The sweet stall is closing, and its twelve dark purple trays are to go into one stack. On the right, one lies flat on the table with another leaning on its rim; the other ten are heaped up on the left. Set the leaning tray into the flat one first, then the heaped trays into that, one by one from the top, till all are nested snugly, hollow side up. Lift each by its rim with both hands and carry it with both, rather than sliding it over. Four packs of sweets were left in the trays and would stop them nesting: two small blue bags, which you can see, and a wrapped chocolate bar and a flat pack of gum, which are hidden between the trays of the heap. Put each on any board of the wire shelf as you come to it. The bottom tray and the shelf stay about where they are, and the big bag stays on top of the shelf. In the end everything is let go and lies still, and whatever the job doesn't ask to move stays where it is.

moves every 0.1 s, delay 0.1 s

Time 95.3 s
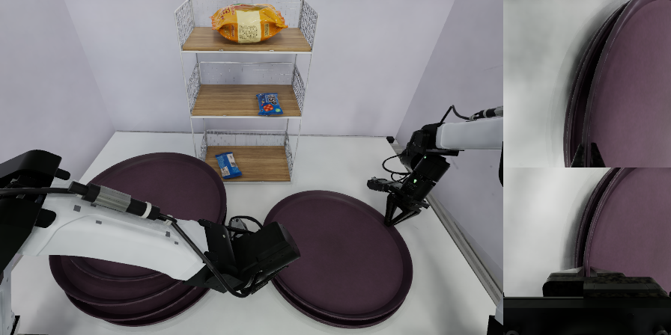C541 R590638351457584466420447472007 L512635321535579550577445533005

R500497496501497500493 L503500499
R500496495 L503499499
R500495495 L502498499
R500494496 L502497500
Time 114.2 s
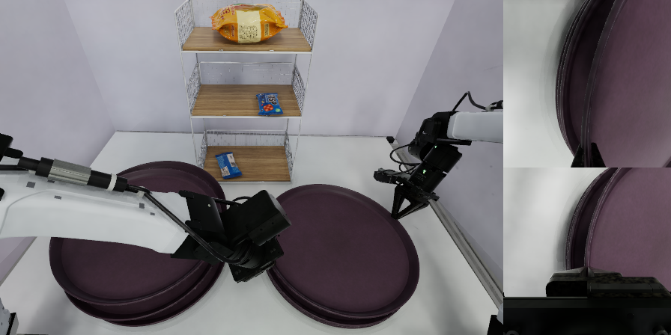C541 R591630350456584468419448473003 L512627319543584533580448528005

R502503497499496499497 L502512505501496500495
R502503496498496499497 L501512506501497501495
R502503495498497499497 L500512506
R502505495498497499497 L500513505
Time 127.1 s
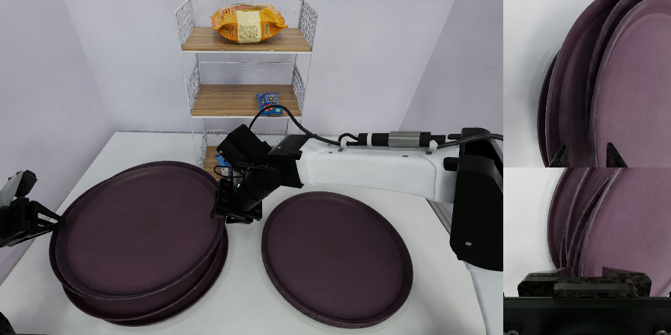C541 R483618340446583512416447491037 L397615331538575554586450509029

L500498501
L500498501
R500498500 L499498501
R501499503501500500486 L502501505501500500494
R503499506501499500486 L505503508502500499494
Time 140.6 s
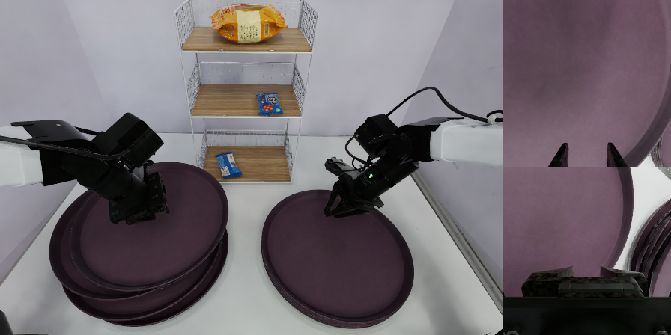C541 R544616341445583497420447471033 L450610335520592533591470528030

R467500530506522499500 L498495499502519487500
R464498533506523500500 L498496498502520487500
R457497532507523501500 L490499500502519487500
R449494531507523502505 L485497504504519487500
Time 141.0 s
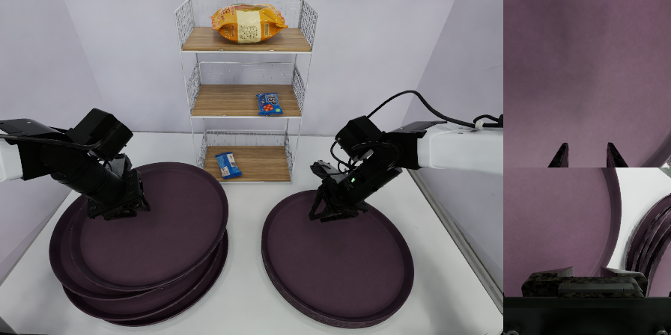C541 R536616338447585499418448475033 L439611338523593530592469525030

R446492535507525503505 L487496503505520487500
R447492539507525503500 L490496503506521487500
R445494538507525503500 L491494503507521486500
R444495536506526503500 L491494505508521486500
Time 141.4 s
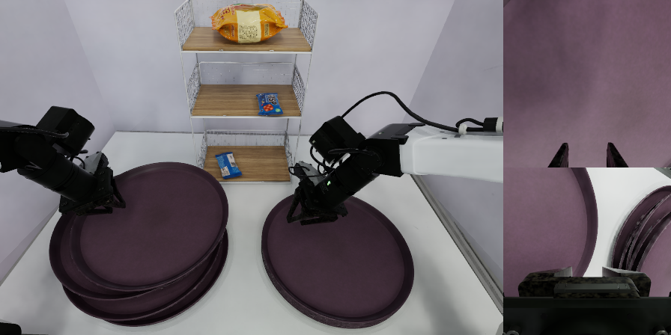C541 R523614335448585502416450478037 L425612341526592529592467523030

R445494535506525504500 L494494505508521486500
R442492534507525505500 L494495506509520486500
R441492534507525506500 L494496508510521486500
R449493535507524506500 L501495510510519487500
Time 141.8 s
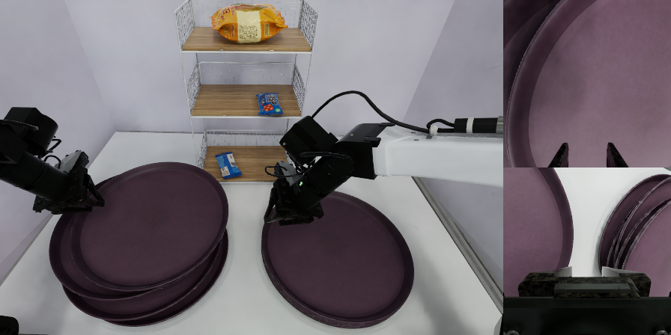C541 R511613334450586506414452483037 L413612341530591528592464518030

R450494533506524506500 L502493512512519487500
R450494532505525506500 L503489515513518487500
R449493532505525506500 L500487518515517487500
R449495528505524506500 L499487520516516487500
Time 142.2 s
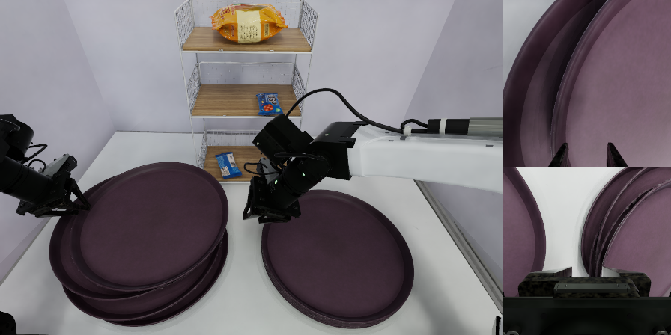C541 R499611335450586511414451487037 L404614341535590526591461513030

R460503527504523506500 L503488519516516488500
R468509528504523506500 L505488519517516488500
R476516530504522506500 L508491520517515488500
R479518532505520506500 L511494520518514488500
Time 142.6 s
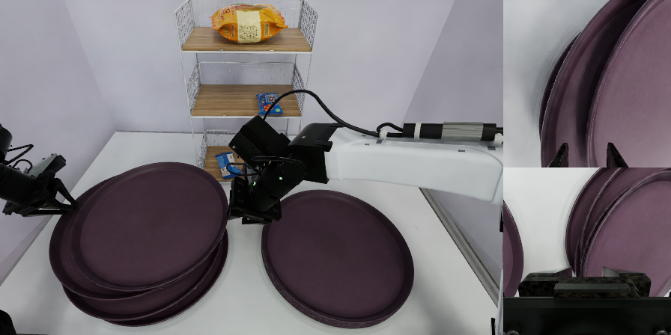C541 R492611333452586513413452491037 L397615342539588527590458508030

R479514532505519507500 L515493519517513488500
R480515530505518507500 L518494519517511489500
R481517529505517507500 L520496519516510490500
R482520528504517507500 L521499518515509491500
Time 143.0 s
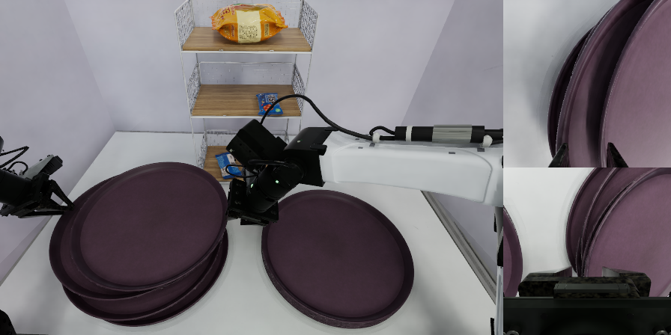C541 R491613334452586515412452493037 L395617343542586529589455503030

R482521527504516507500 L522502516513509491500
R482518527504516507500 L522500515512508491500
R481517527504516507500 L521500516512508491500
R480517527504516507500 L519502515512508492500
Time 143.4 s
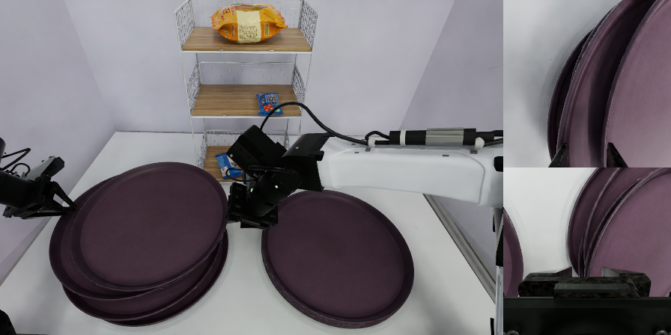C541 R491615335452586515412452493037 L395618343543585530589454502030

R481518526504516506500 L519503515512508492500
R482517526504516506500 L518502514511508493500
R483515525504516506500 L517501514511507494500
R483513525504516506500 L516500513511507495500
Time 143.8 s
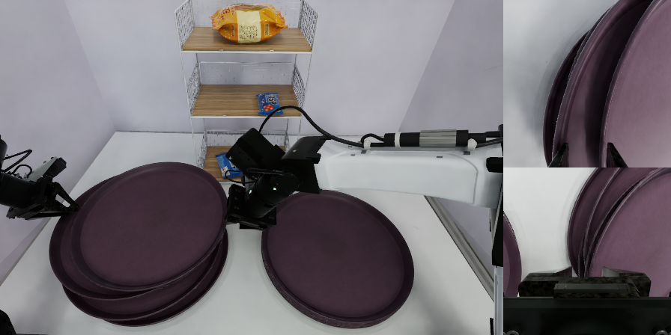C541 R490617335452586516412452493037 L396619344546584530588452501029

R483512525504516506500 L515500513511507495500
R483511525504516506500 L515499513510507495500
R484510524504516506500 L514499512510507495500
R485502521504514507500 L513499512510507496500
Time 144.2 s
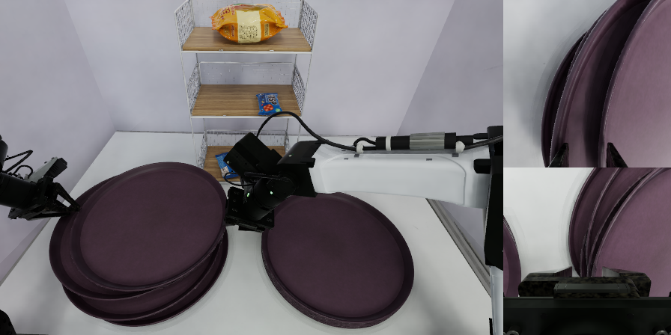C541 R490621336453587517412453496037 L397619344547583531587451500029

R486492518504511509500 L511498511509505497500
R489488514503508508500 L508496510507504497500
R491490510502506507500 L505494508505502498500
R494492506501503505500 L504494505503501497500
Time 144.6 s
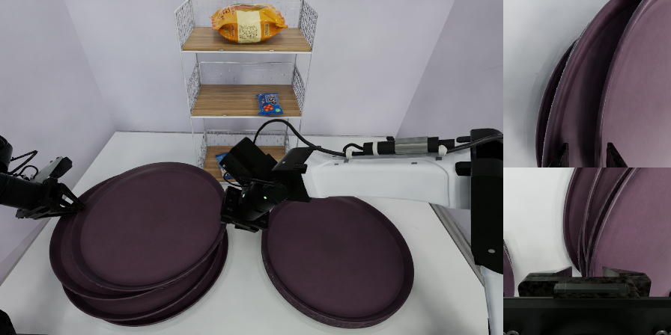C541 R487622340452584524413450502037 L399620346549580534586450493029

R497495503501501503500 L504495502502501498500
R499497501 L503495501
L502496500
R502499499 L501497500
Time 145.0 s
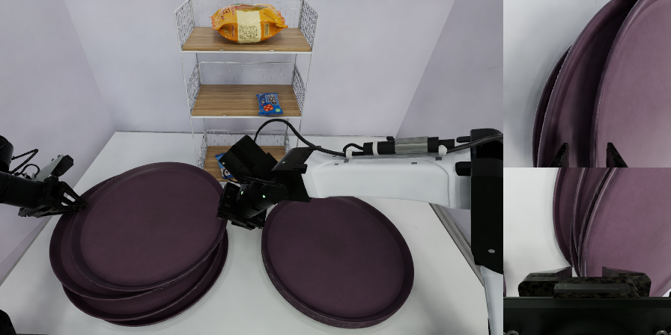C541 R486620341450582527415447504037 L399620347551579535586449491029

R502500499 L500497500
R502500499 L500498500
R502500499 L500498500
R502500499 L500498500
R502500498 L500498500
R501499498 L499498500
R501499499 L499498500
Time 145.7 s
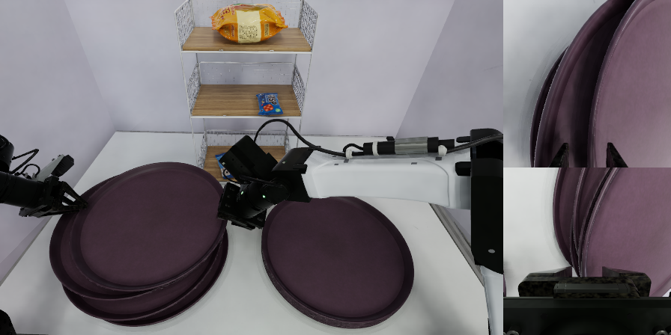C541 R486621341450582526415447504037 L400620347551578535585448491029

R501498499 L499498500
R501498499 L499498501
L499498501
R499501499499500500482 L501499501500499501489
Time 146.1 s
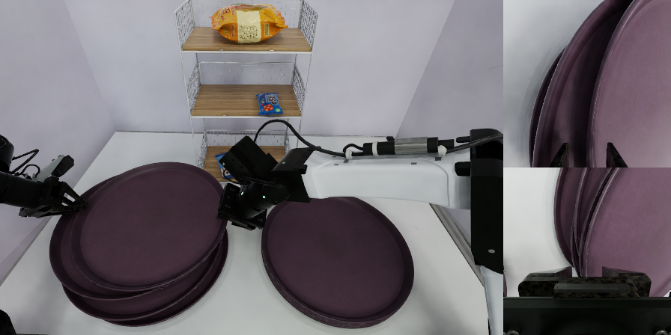C541 R486621341450582526415447503037 L400620347551578535585448491029

R498504500499500500482 L503501501500499501489
R497504500499500500487 L504502501500499501492
R497504500499500500494 L502502501500499501494
R498504500499500500494 L499502501500498501495
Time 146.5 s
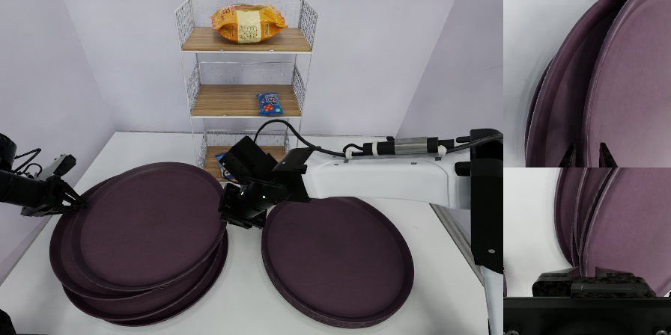C541 R486621341450583526415448503019 L401619347552578534585448490018

R498504500 L498503501
R498504500 L498503501
R498504500 L498503501
R498504500 L498503500
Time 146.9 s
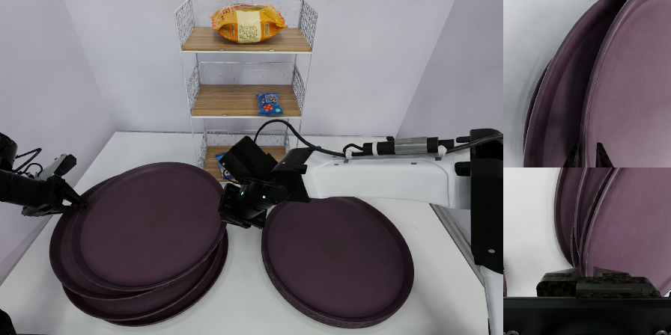C541 R486621341450583526415448503015 L401619347552578534585448491014

R498503500499500500495 L498502499500499501495
R498502500499500500495 L499502497500499501495
R499501501500501500487 L499503497499500501487
R499499501500501501490 L499502497499500500490
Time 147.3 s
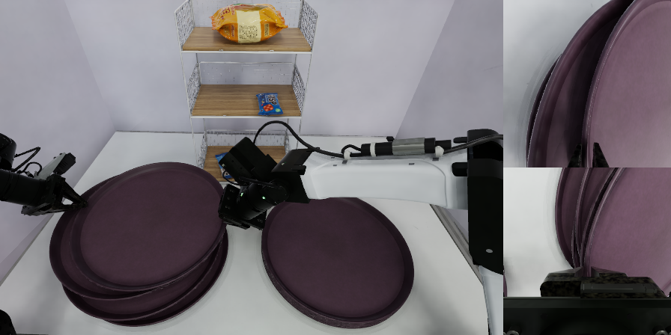C541 R486622341450583526415448503008 L401619348550579536586449491006

R498499501500501501494 L502503497
R496501502500501501494 L504505497
R496501502501501501494 L504505497
R496501502 L504505497
R496501501 L504505497
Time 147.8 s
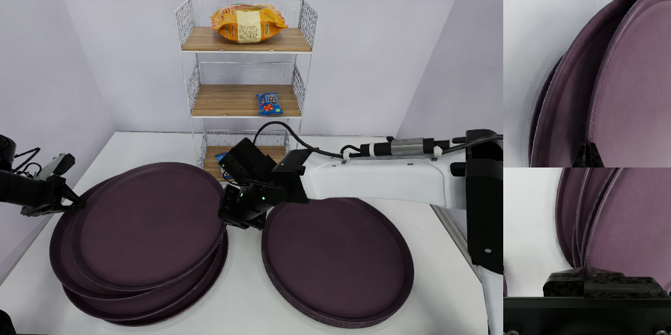C541 R486622341450583525415448503007 L400619348550579537586450491004

R496501502 L504505497
R496501502 L504505497
R496501502 L504505497
R496501501 L503505497
R496501501 L504505497
R498493500500500500494 L501495499499500500496
R500484500 L499485501501500500496
R503477499 L502478500
R506471497 L505471500
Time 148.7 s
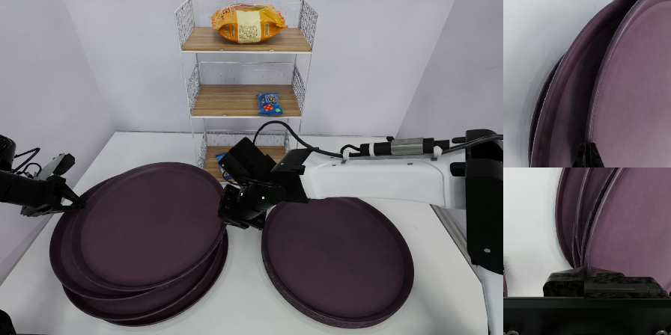C541 R486622341451583525415448504007 L400619348549579536586450492004

R519470494500501501494 L519468499501501501496
R534469491 L534468498501502500496
R536471489 L536473497
R542473487501501501494 L541478495500502497496
